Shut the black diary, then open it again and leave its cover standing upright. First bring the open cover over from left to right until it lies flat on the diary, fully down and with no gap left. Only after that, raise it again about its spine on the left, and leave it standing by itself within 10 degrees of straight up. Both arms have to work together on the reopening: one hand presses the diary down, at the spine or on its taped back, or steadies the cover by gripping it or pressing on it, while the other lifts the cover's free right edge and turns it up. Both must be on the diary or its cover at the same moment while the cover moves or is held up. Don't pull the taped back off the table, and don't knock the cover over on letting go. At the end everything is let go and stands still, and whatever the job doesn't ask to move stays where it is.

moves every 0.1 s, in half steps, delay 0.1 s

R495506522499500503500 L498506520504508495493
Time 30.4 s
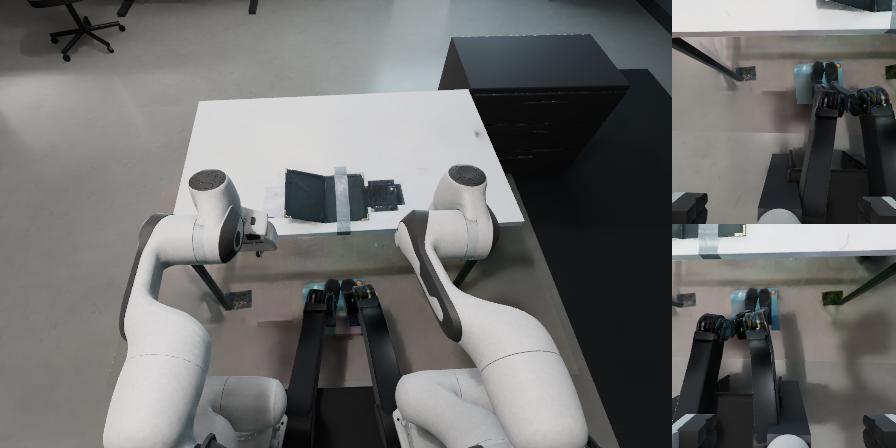C556 R560705366499600501600501505079e566651246 L439706363501600499600499503078e440650244

R492514543499500506500 L497512540507516493493
R487524570498498508500 L495520563510524486490
R483532589496498512500 L494528577511530484491
R484530583494498513500 L497530570508526483500
R485532588494498513500 L498530575508528483493
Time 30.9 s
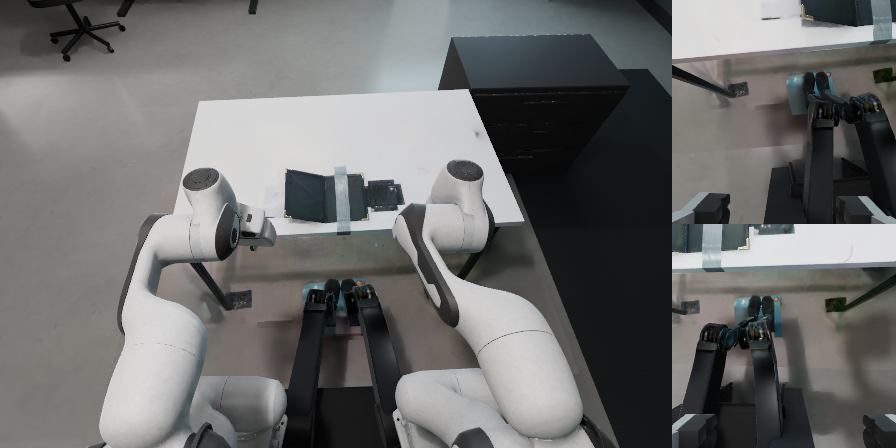C556 R559707374496600503600504505079e566649252 L438707371505600506600495491057e438649247

R482530592494496513500 L501528580510530482489
R482526587494496513500 L500524575509530485500
R481528590494496513500 L499524581511530484493
R481530597494496513500 L497526585511532484489
R483530589494496513500 L498524579511528484500
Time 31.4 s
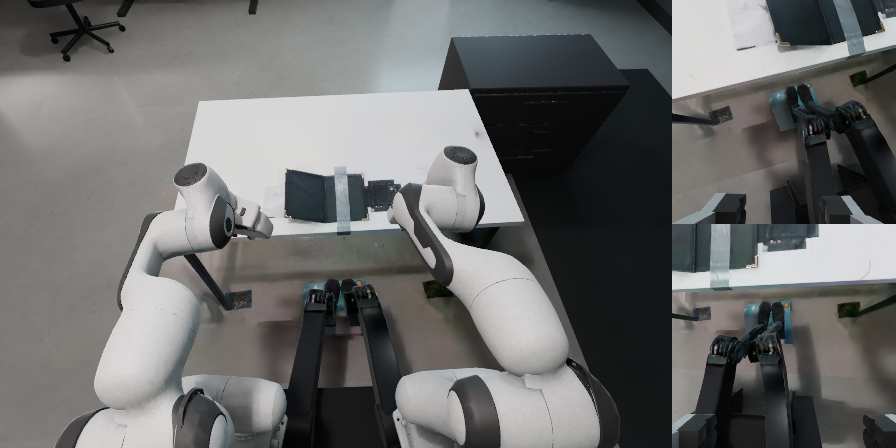C556 R556712390489599502599511505079e566643270 L437712384517598513595487471033e434645259

R483534593494496513500 L496528583511530484493
R481536597495496515500 L498530587511532484489
R482532592496496512500 L497528582509530485500
R483534593496496512500 L497530585512530485495
R483538596496496512500 L496532590512530485491
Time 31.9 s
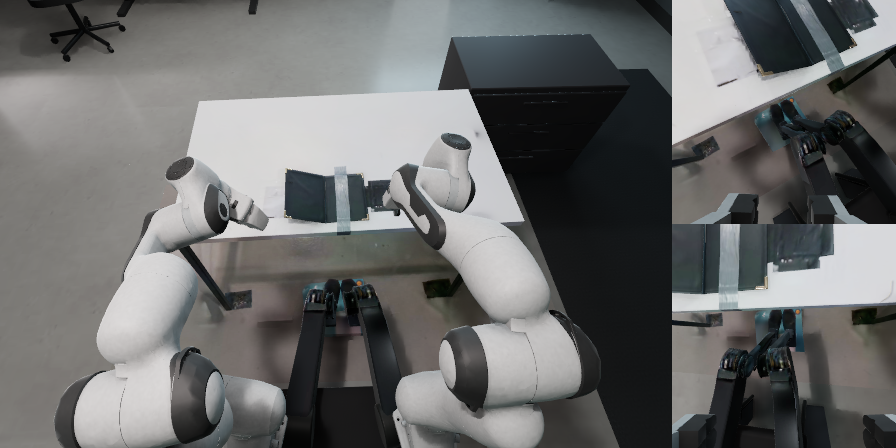C556 R553718405482598500598518506079e565642287 L436716397529594516586481453018e432643272

R484536591496496512500 L496530583512528485500
R483540593496496512500 L493534587512530485496
R483544596497496514500 L493538590513530487494
R484540591498496511500 L494536584511528488500
R485546592498496511500 L493542587511530488500
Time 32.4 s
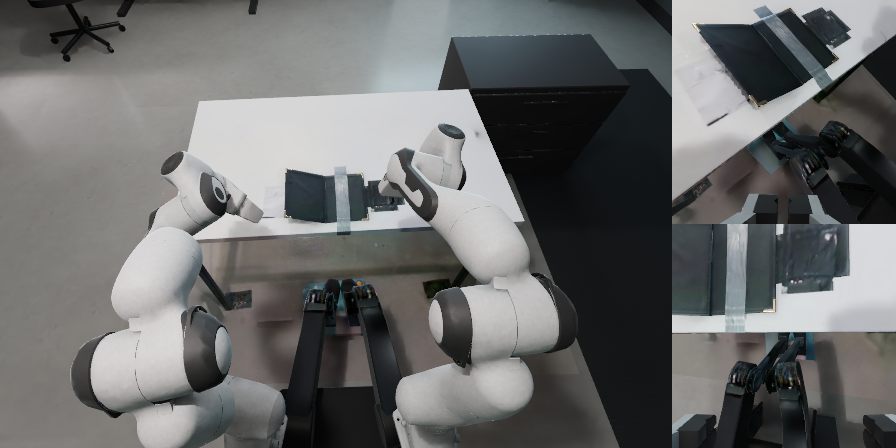C556 R550723418476597499597524507079e564644301 L435720408540590518576478438007e433642285

R483548593498496511500 L496544590513532487500
R485546588498496511500 L496542583510530486500
R486550590498496511500 L494546584510532486500
R485554592499498513500 L493548587510534486500
R488552586498498511500 L492546581510532486500
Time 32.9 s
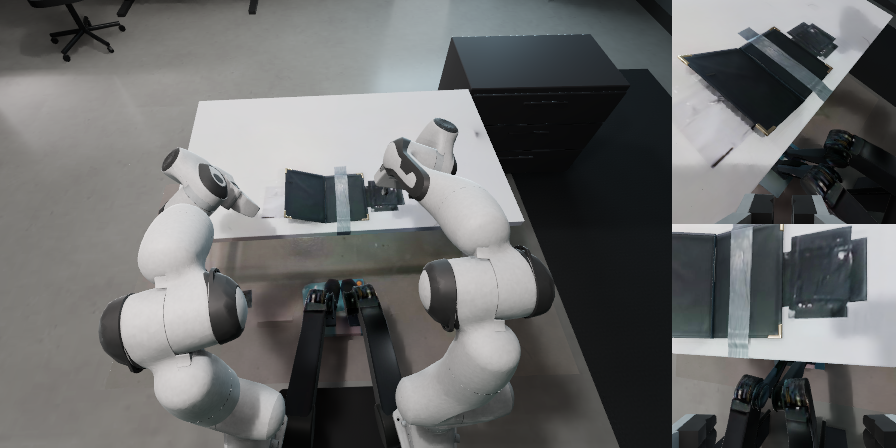C556 R547731433470595498595531507079e563649318 L434728423551584518560479423009e436646304

R490556589498498511500 L490552585509532485491
R489558592499496513500 L488556586511532484491
R491554586499496513500 L489552580509530485500
R492554581498496511500 L491552579510530486500
R490548575498496511500 L493548575510528486500
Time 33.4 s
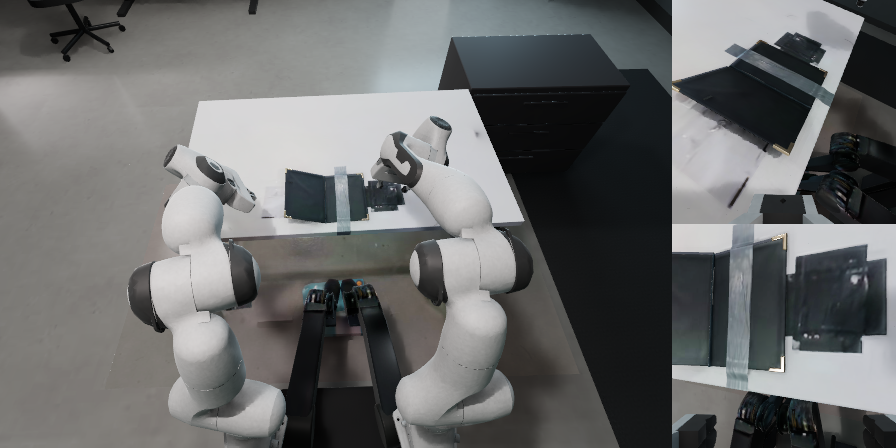C556 R545740447465594498593535507079e562657332 L432736435561578514544481412000e437653321

R490542566498496511500 L496544569509526487500
R490536556496496509500 L496538562507524489500
R494526539496496509500 L498526546505518490500
R495520534495496508500 L499522539504514491500
R497518528495496508500 L499518532504512491500
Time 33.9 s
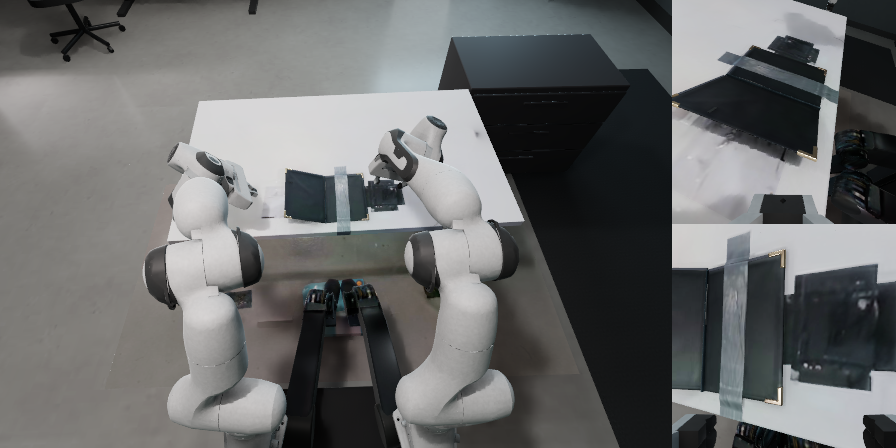C556 R544746455462593498592538508079e562664340 L432742443565575510533484407000e436660332

R495516527495496508500 L499514529504512491500
R494516525496496509500 L498514527504512491500
R495518522498498508500 L498516527503510493500
R495518522497498507500 L498516527503510493500
R497518521497496507500 L500516526502510492500e473530529
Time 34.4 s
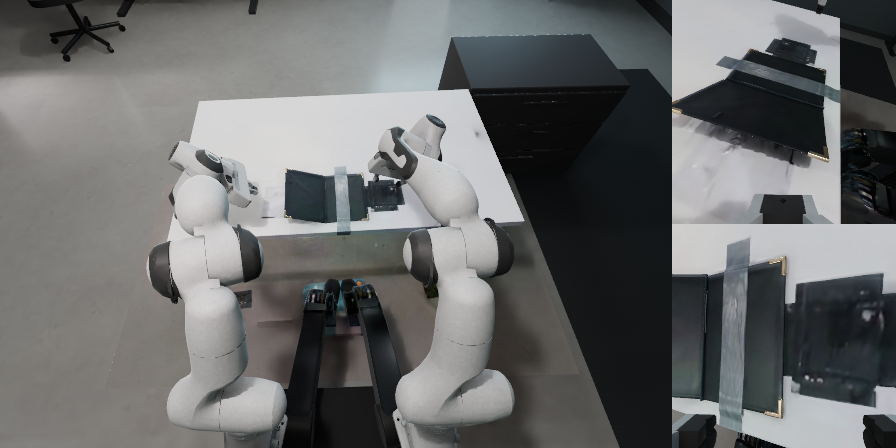C556 R543748459461592498592539508079e562668344 L431745447568573509528485405000e434665337

R497514518497496507500 L501512521502508492500e473526522
R499512513497496507500 L499510513501508494500
R498510508497498507500 L494508506501506497500
R499508506497498507500 L496506505499506498500
R498506504496496505500 L498504504
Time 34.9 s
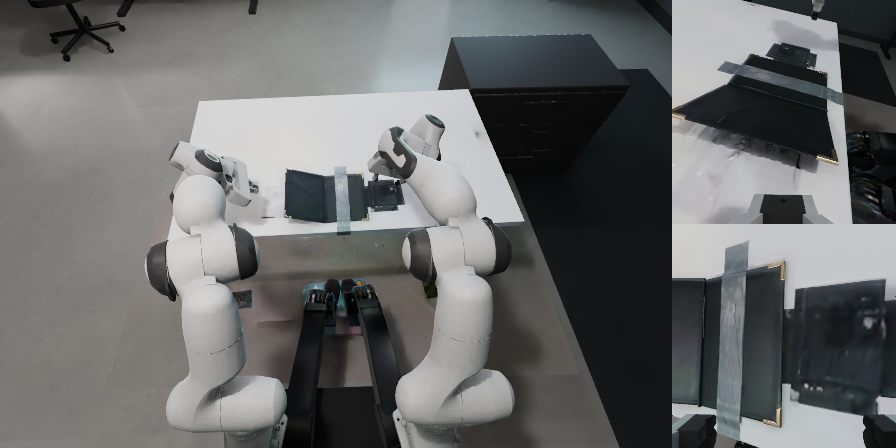C556 R543749460460592498591540508079e562670345 L431746449570571509526486404000e432667339

R498506504496496505500 L499506503497506499500
R499506503496496505500 L498506501497506499500
R499506503496498505500 L498508501497506499500
R499508503496498505500 L498506501
R499508503496498505500 L498506501
R499508503496498505500 L498506501
R499508503496498505500 L498506501
R499506503496498505500 L498508501
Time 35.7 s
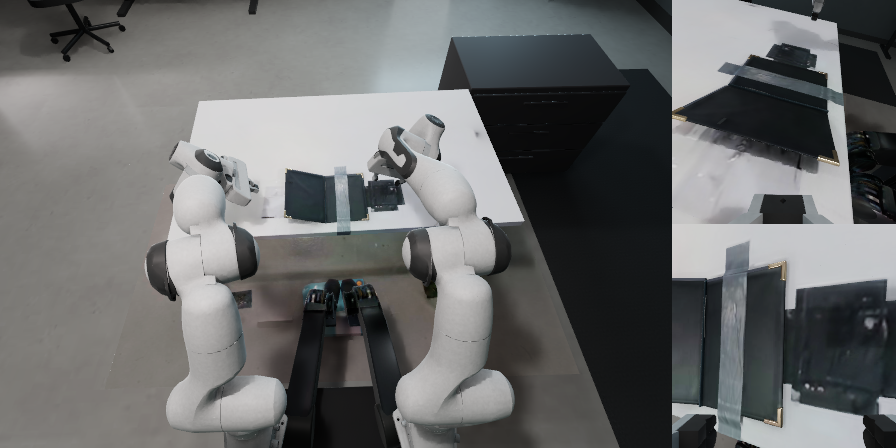C556 R543749460460592497591540508079e562670346 L431745450570571509526486404000e432667339

R500506504 L497506502
R500504504 L497506502
hold
hold
hold
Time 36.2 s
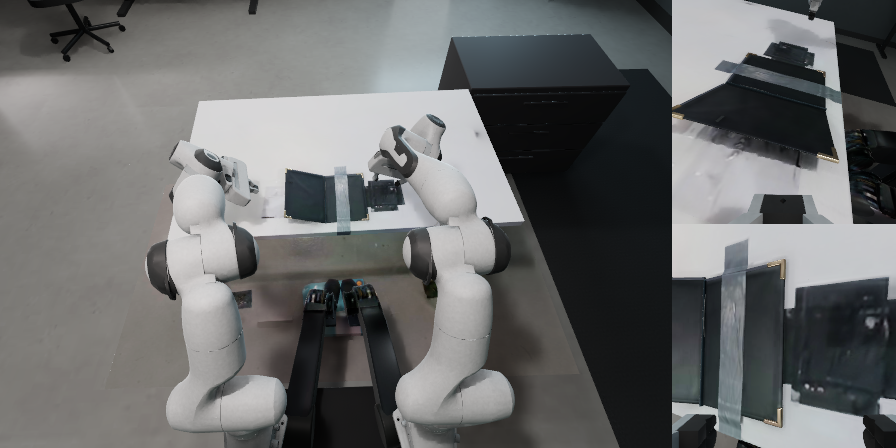C556 R543750461459591496591541508079e563671347 L431746450570571507524485404000e431668340

hold
hold
hold
hold
hold
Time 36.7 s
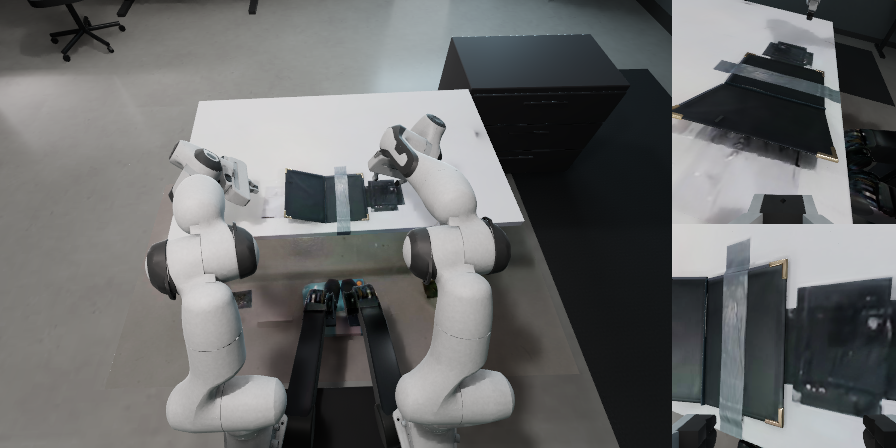C556 R543750461458591495590542508079e563671347 L431746450570571506524485404000e431668340

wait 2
L515522505502502499500
L530546510503506501500
L542570514503508501500
L549584521506510501500
L547582525507508503500
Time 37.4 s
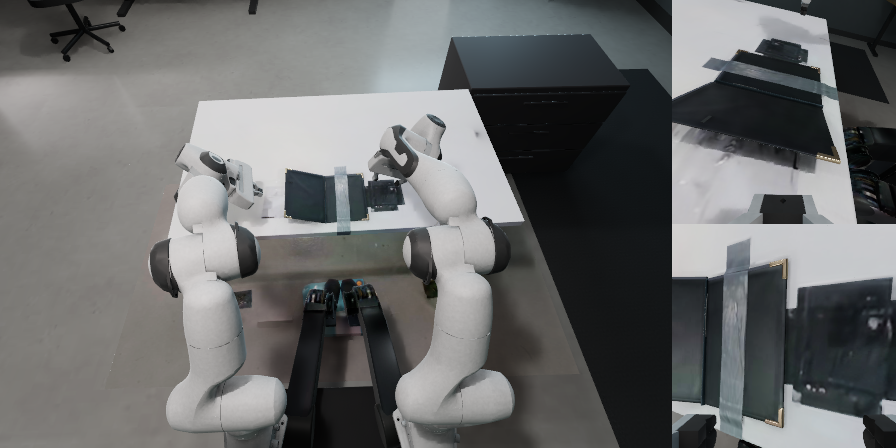C556 R543750461458591495590542508079e563672347 L435752450571570503519485403000e432671342

L548580527508506502500e501536528
L550578527509504504500e499534524
L547572522508504502500
L556558517509504504500
L566546515512504504500
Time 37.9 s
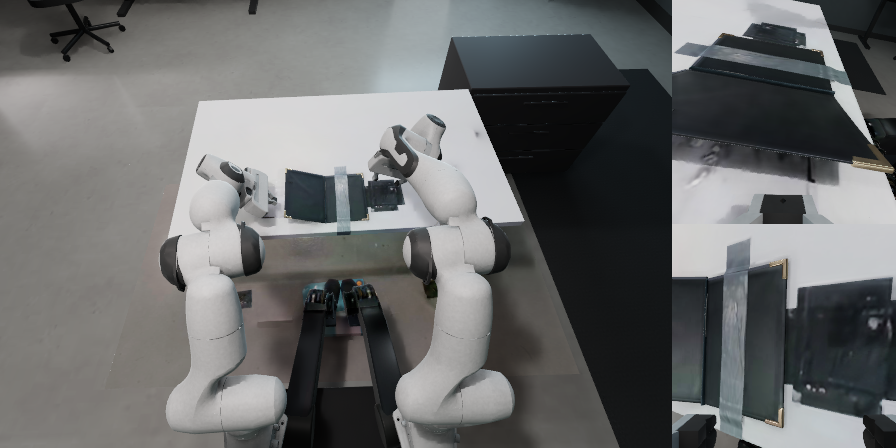C556 R543750461458591495590542508079e563672347 L445767452572570500512487402000e432677347

L563532514512504504500
L564482512510502505500e510484489
L563438510509502504500e507464474
L565404506509502504500
L572384502509500504500
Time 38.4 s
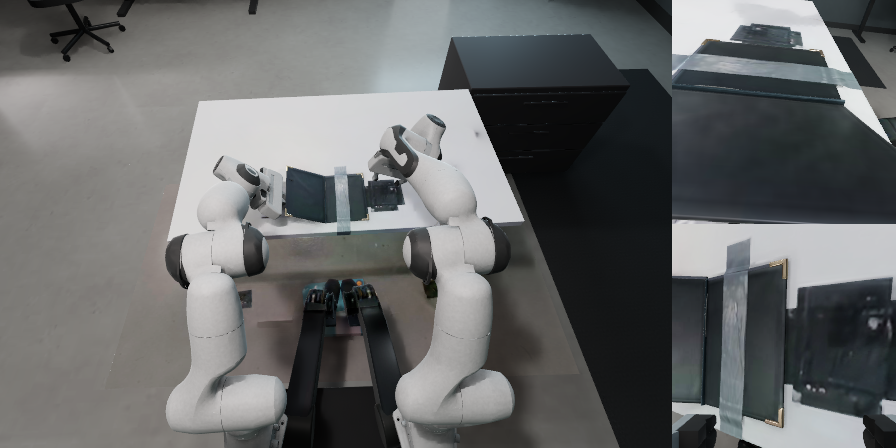C556 R543750461458591495590542508079e563672347 L458766455572569500506494400000e435677348

L589386498510502505500
L601398495510502505500
L604424493506500506500e525460468
L602446492503498505500e522470474
L589464491500496504500
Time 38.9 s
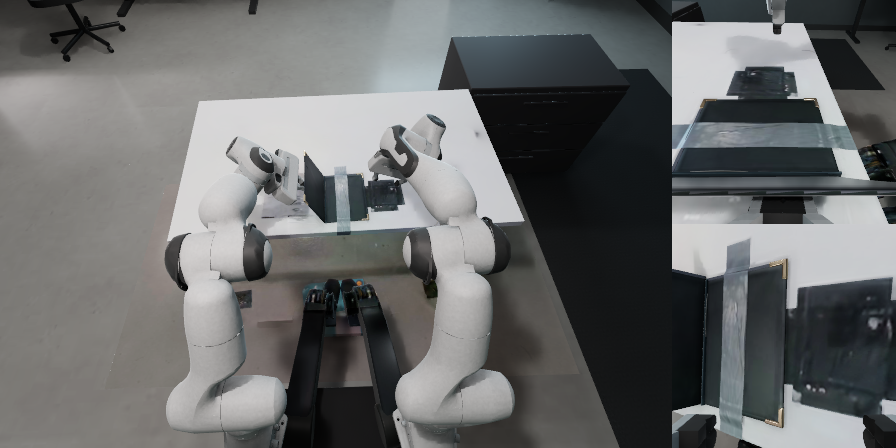C556 R543750461458591495590542508079e563672347 L474749456572569501501500400000e438672343

L586478493500494504500
L588488497500492504500
L588494497500492504500
L593504498499494506500
L597514500499494506500
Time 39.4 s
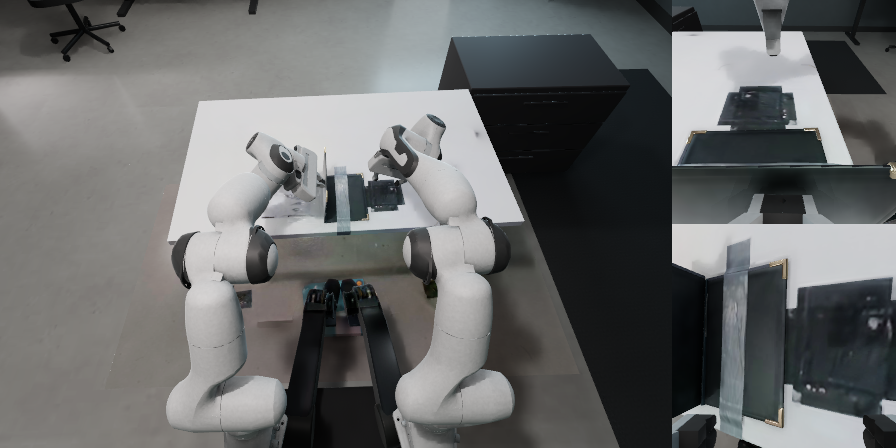C556 R543750461458591495590542508079e563672347 L492745455572569500500500400000e442671343

L589522503500494504500
L590538507500492504500e525524517
L586550509499492503500e524532523
L580554511499492503500
L573564511499494503500
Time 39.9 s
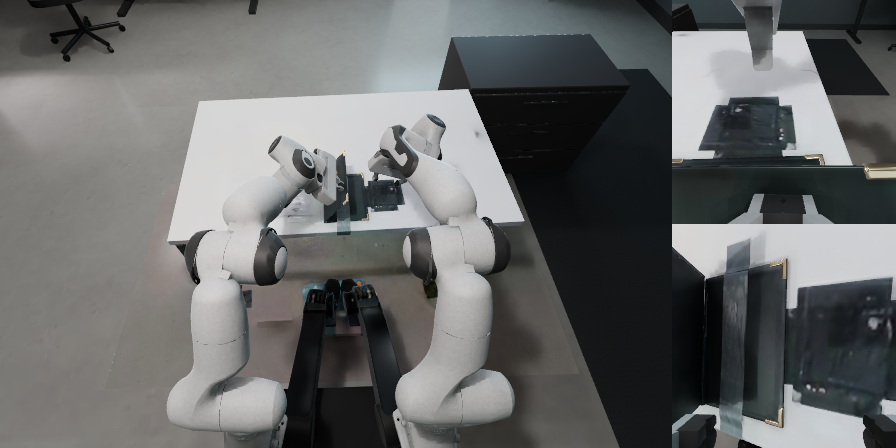C556 R543750461458591495590542508079e563672347 L506750455572570500500500400000e446673344

L570572513499494503500
L564572512499494503500
L557578511499492503500
L550574511502492503500
L541566512502492503500
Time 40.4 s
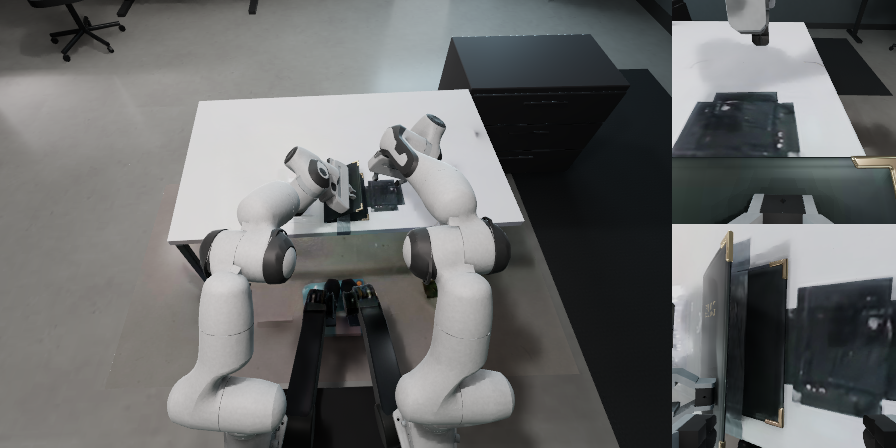C556 R543750461458591495590542508079e563672347 L516762455572570500500499400000e450680349

L532556510502494503500
L525546510503494501500e506532517
L520534509504494502500e501524513
L517528508
L514524508
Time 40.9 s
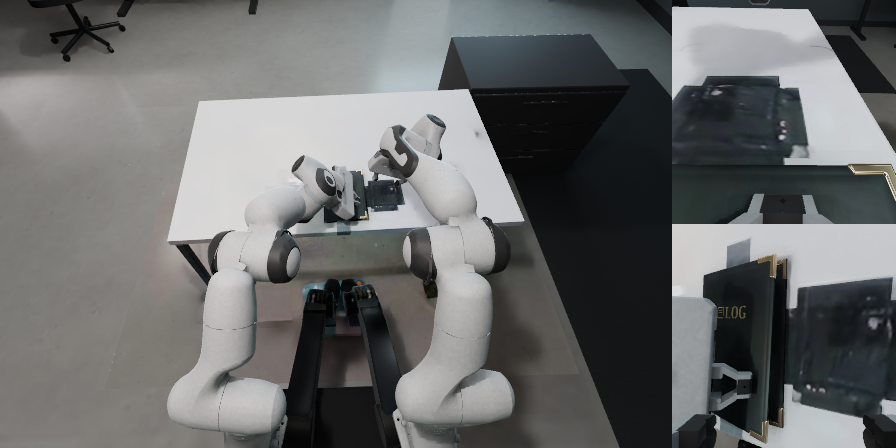C556 R543750461458591495590542508079e563672347 L520771456571570500501499400000e452686352

L513518506
L512518504
L512520504
L511520502
L511520502
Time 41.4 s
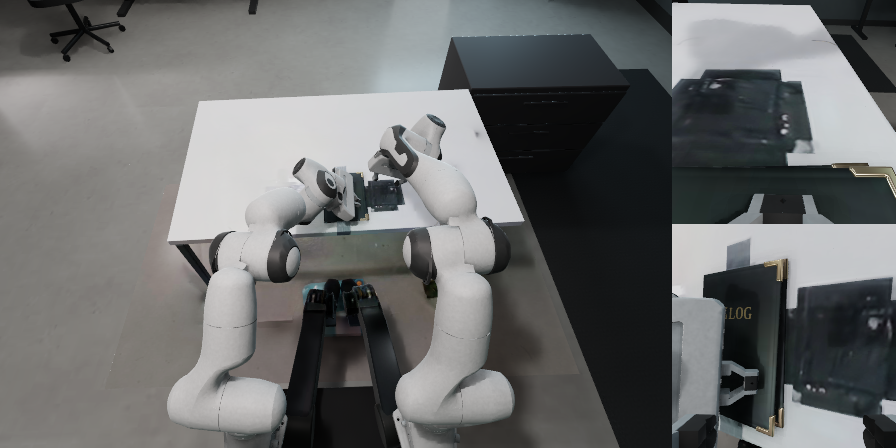C556 R543750461458591495590542508079e563672347 L520774456571570501502499400000e451688353

L509520504e495514508
L509520504e494516509
L509520504
L509520504
L509520504501494502500
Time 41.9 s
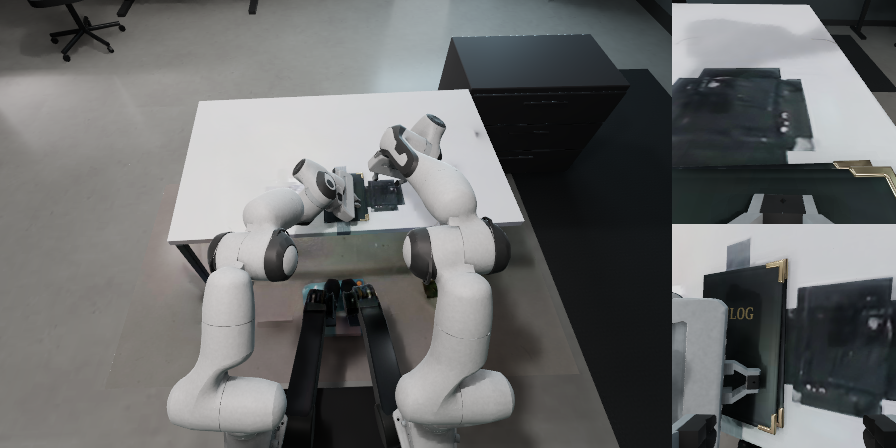C556 R543750461458591495590542508079e563672347 L521774456572570501501500400000e450689354

L509520504500494504500
L509520504500494504500
L509520504500494504500
L509520504500494504500
L509520504500494504500
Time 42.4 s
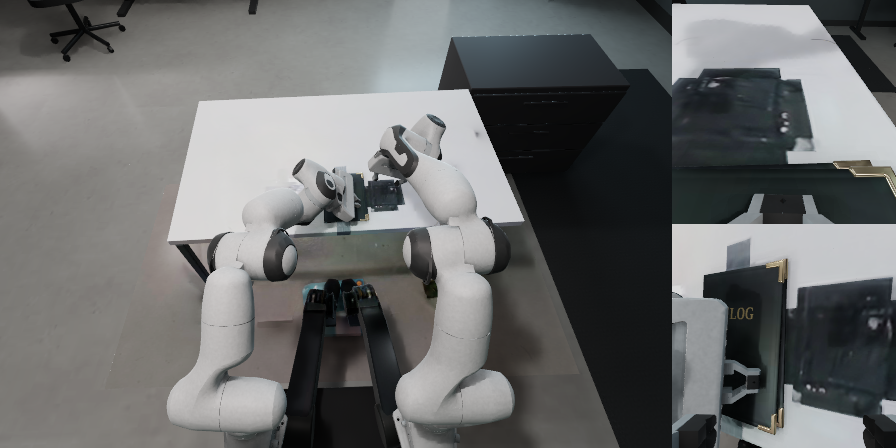C556 R543750461458591495590542508079e563672347 L521774456572570500501500400000e450689354

L509520504
L509520504
L509520504
L510520501
L510520501
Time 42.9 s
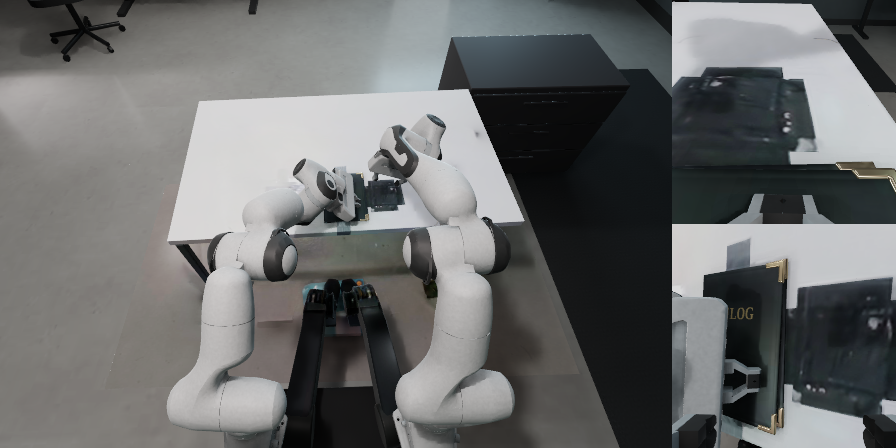C556 R543750461458591495590542508079e563672347 L521774456571570501502500400000e450689354

L509520499
L508520497
L508520497
R483514496501500497500 L501496497
R467526493501502494500 L492470498
R450540489502504489500 L465458496
R438550487503506486500 L437448495
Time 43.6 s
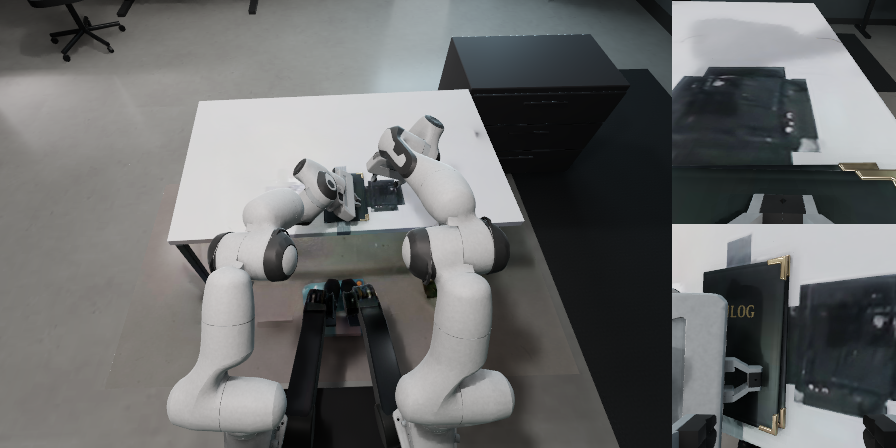C556 R540752460459591495591542508079e561672347 L520774457571571502503500400000e449689354

R442548487502506485500 L425442490
R446548487502506485500 L409450480
R451548491502506485500 L403458469497506499500e441442471
R454550491504506483500 L403468462497508499500e440444472
R459554495502506485500 L401476459497508499500
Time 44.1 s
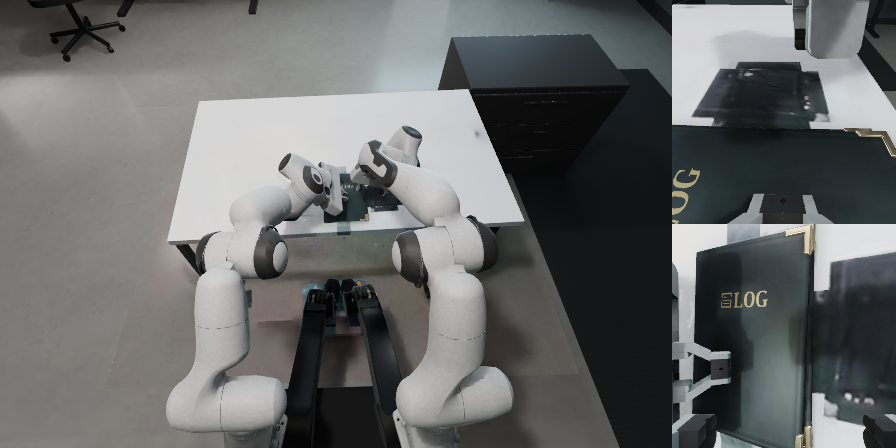C556 R529760457464593496593536507079e556672347 L507770461570571506507501400000e444686353

R460558497503506486500 L402480458497508499500
R471554502502506489500 L420482456498508501500
R480554506502504489500 L437492457498508501500
R486552509502504492500 L453500459498508501500e460474482
R493540511503504493500 L473498461497508499500e466478484
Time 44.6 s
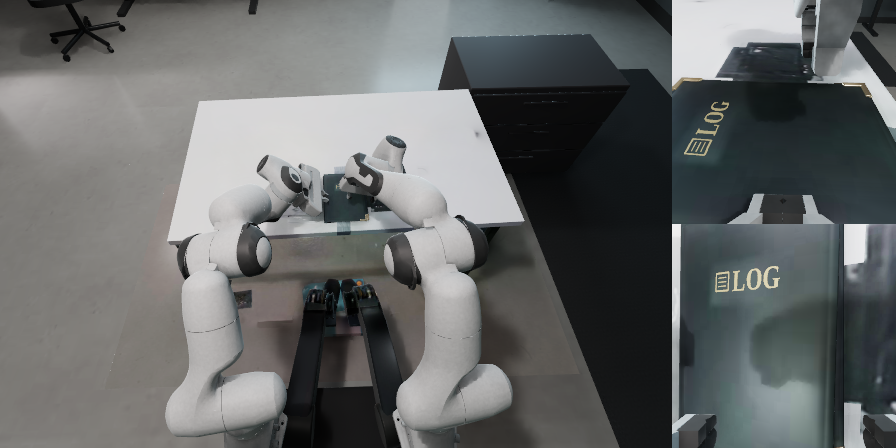C556 R521768455468595497595532505079e552673347 L490772460570571506507501400000e435684352

R496536512503502493500 L485500465499508498500
R498534511504502495500 L495504473499506498500
R496532512504502495500 L506510475
R495530510504502495500 L512512478
R495528510 L512504481e481498496
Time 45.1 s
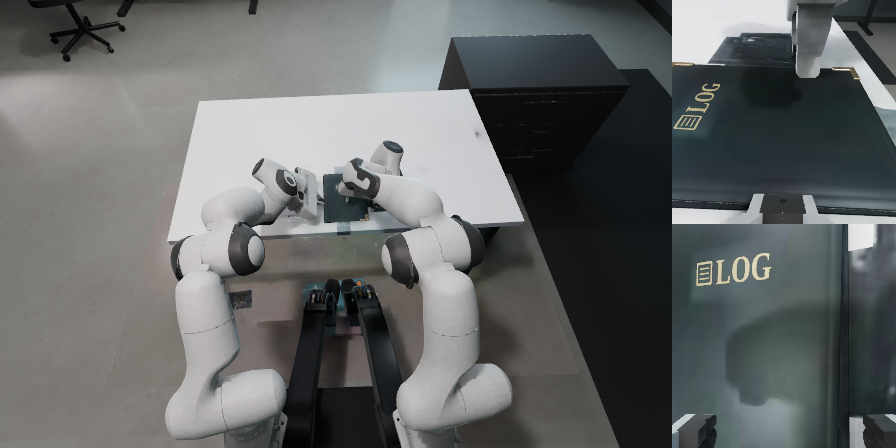C556 R521773455469595497595531505079e552675349 L487775457571571503505499400000e431684351

R492526510 L508498483e478496495
R489520509 L502490485
R488516510 L499488484
R482512509 L499488484
R478512509 L503488482
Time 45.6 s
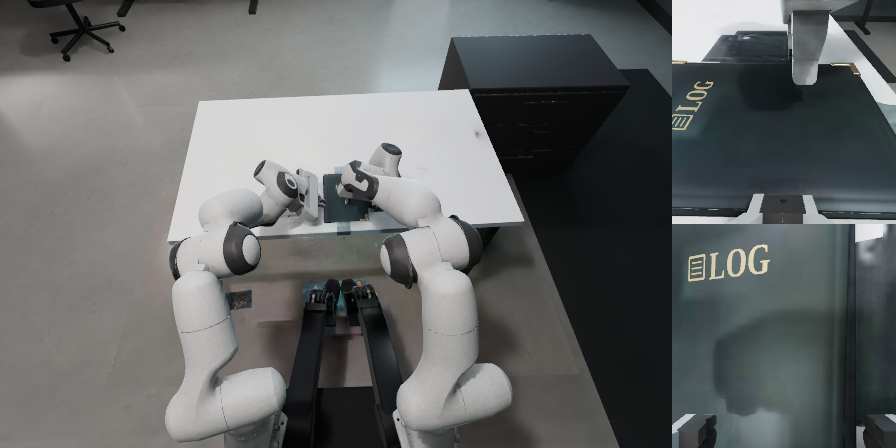C556 R520775455470595497595531505079e551676349 L488776457571570503504501400000e429686352

R476512511 L503490482e480488491
R476514511 L503490482e477490491
R480514510 L503490482
R481514512 L500492481
R483514511 L503492482
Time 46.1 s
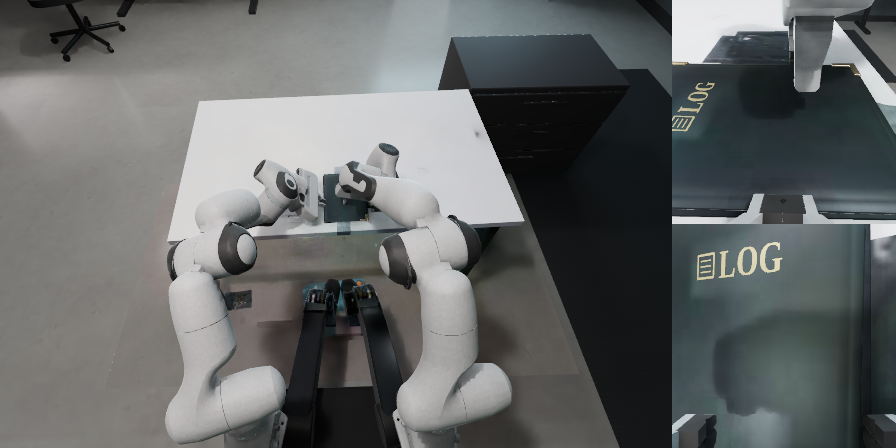C556 R518775455470595497595530505079e550676349 L488776458571570503504501400000e427687352

R483514511 L504490481
R483514511 L506490480
R483514511 L504490481
R483514511 L504490481
R483514511 L504490481
R485514510 L504490481
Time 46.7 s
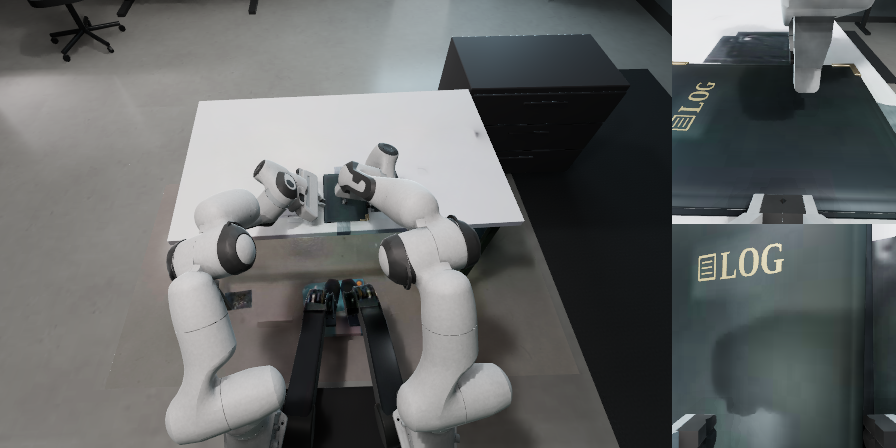C556 R518775455470596498595530505079e550676349 L488776458571570503504501400000e427687352

R486514509 L503490482
R486514509 L501492483
R486514509 L498492485
R486514509 L496492486
R486514509 L496490486
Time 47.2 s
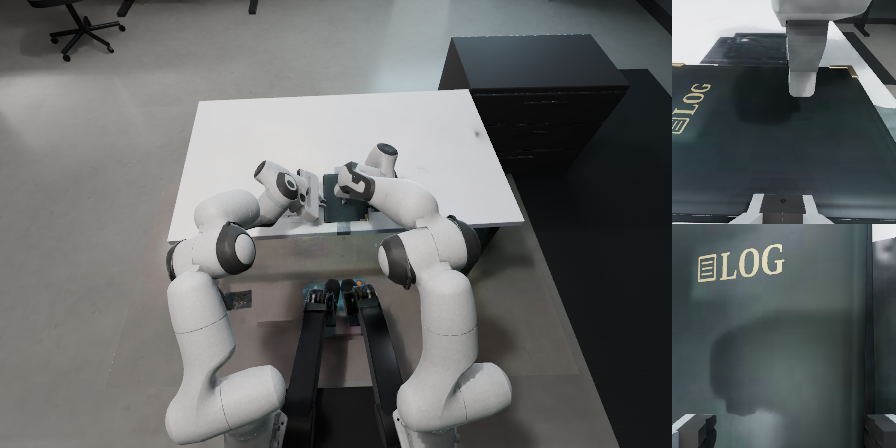C556 R518775455471596498596529504079e550676349 L488776457571570503504500400000e426687352

R486514509 L497490488
R486514509 L498490489
R486514509 L498492489
R486514509 L499492491
R486514509 L497494492
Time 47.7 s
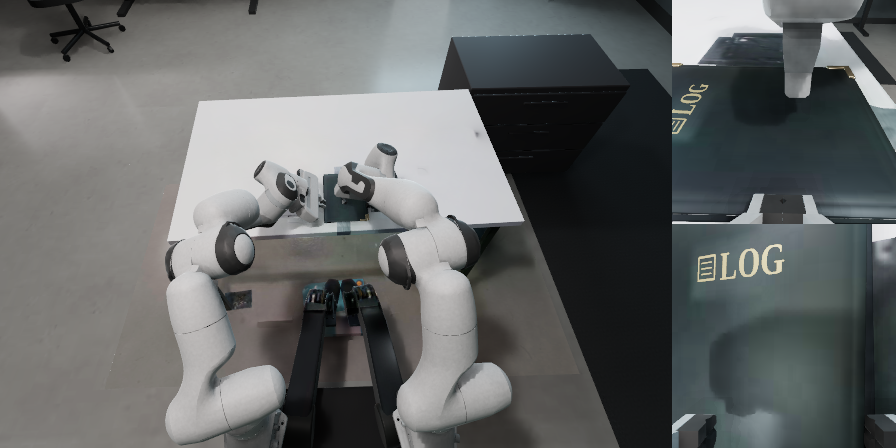C556 R518775455471596498596529504079e550676349 L488775456571570503503500400000e426686352

R486514509 L498494494
R486514509 L497496495
R486514509 L497496495
R486514509 L497496495
R486514509 L497496495
R486514509 L500496496
R486514509 L500496496
R486514509
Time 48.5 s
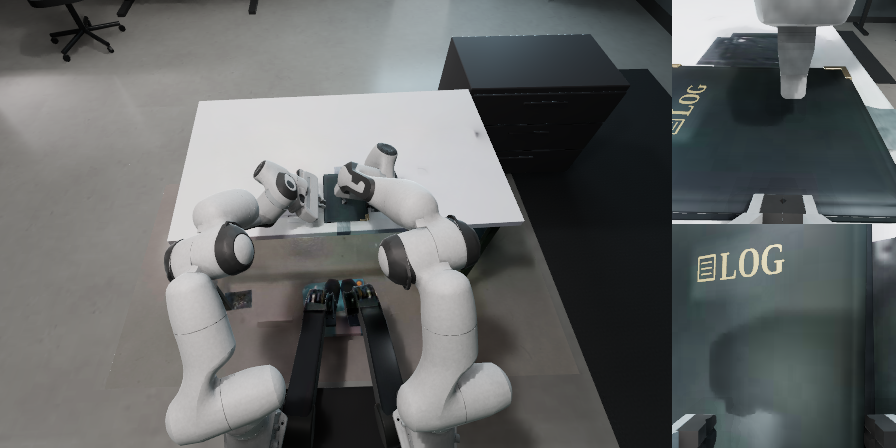C556 R518775455471596498596529504079e550676349 L488775455571570502503500400000e426685351

R486514509
R486514509
R486514509
R486514509
R484508508
R479504508
R474504507
R468504509
R462498507
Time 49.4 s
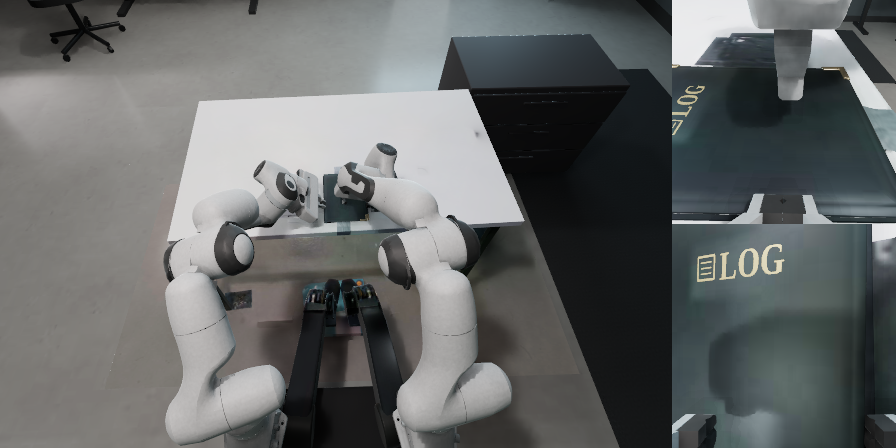C556 R518775455472596498596529504079e550676349 L488775455571571502503500400000e426685351

R455494507
R455486507
R455480507
R454472506
R452464507
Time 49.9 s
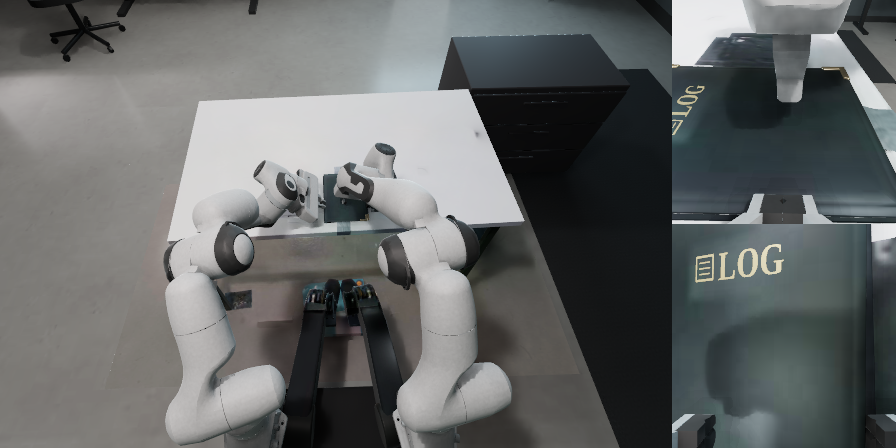C556 R518775455473596498596527503080e549676349 L488775455571571502503500400000e426685351

R451454505
R449444506
R449434506502498506500
R448430504502496506500
R461430506503498505500
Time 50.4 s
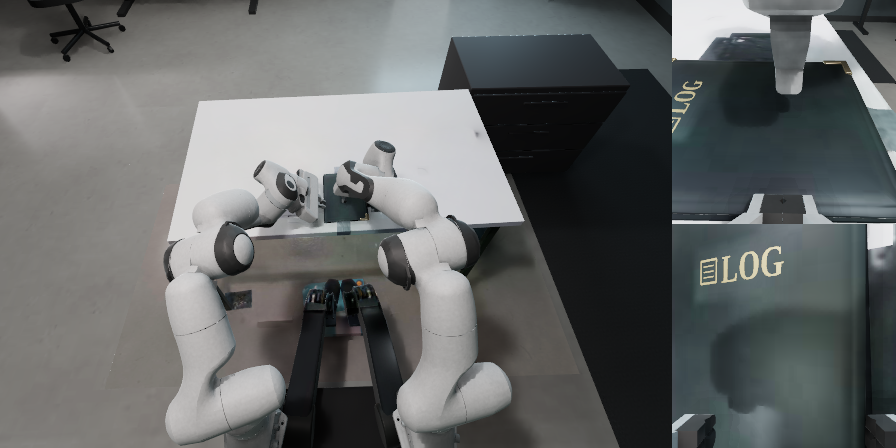C556 R517772455473596498596527503080e549675348 L488775455571571502503500400000e426685351

R475436506503498505500
R493448504502498511500
R509458504501498516500
R524480501498496523500
R541496498497496525500
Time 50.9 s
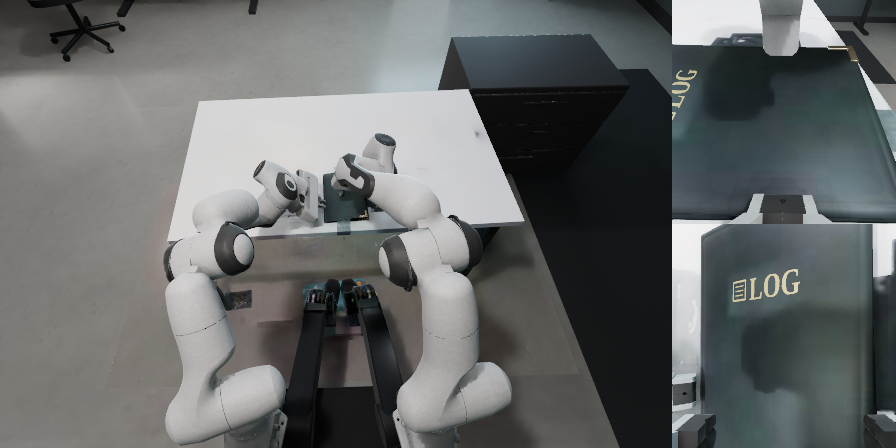C556 R515765457470595500595530503079e550673347 L488775455571571502504500400000e426685351

R543500497498496523500
R533510493497496521500
R521512492497496521500
R511514491497494518500
R509512492497494518500
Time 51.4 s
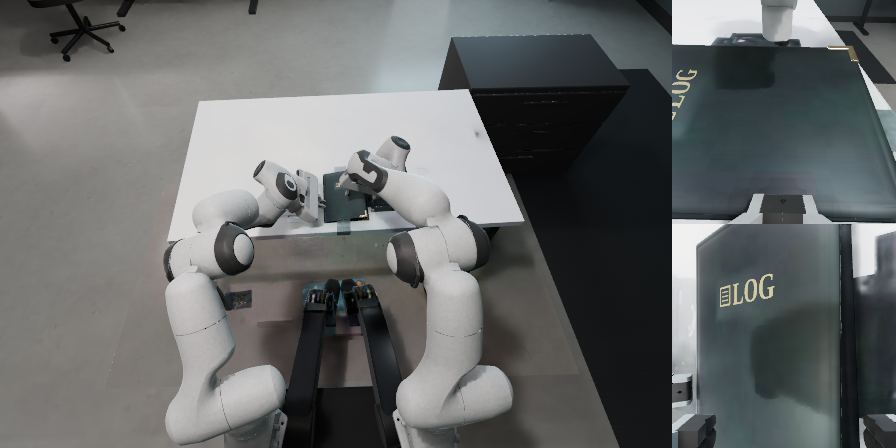C556 R520767458460591499591540503079e554674348 L488775455571571502504500400000e426685351

R509506492500496514500
R510504494500496514500
R508504495500496514500
R507504496500496514500
R508502495500496512500
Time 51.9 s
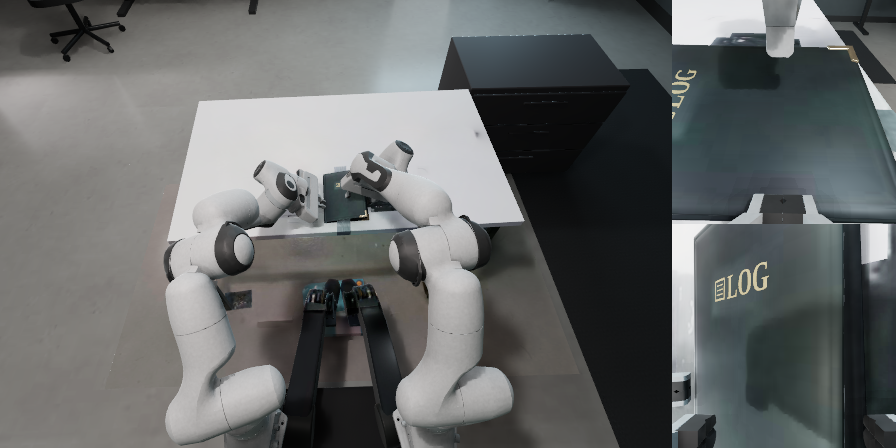C556 R519770457454589498589546503079e556676350 L488775455571571502503500400000e426685351

R510498496501496509500
R511494498502496506500
R511490498502498506500
R511490498502498506500
R511490498502498506500
R511490498502498506500
R511490498502498506500
